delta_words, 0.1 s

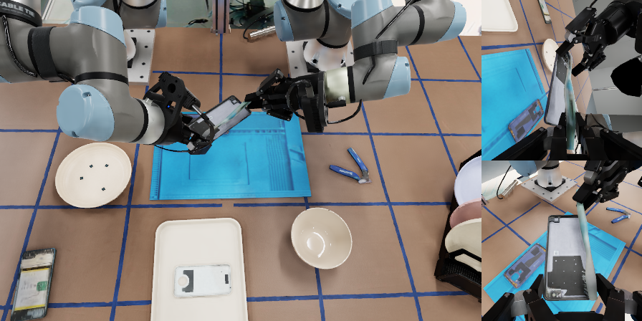R -54 602 401, 48 76 43, 67 0 -74, 74. L 61 568 468, -90 41 10, -38 -89 26, 15. Camera 814, 6 88 48, 100 -7 0

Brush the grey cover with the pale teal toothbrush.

R right 0 close 40 L right 9 down 10 away 9 close 15
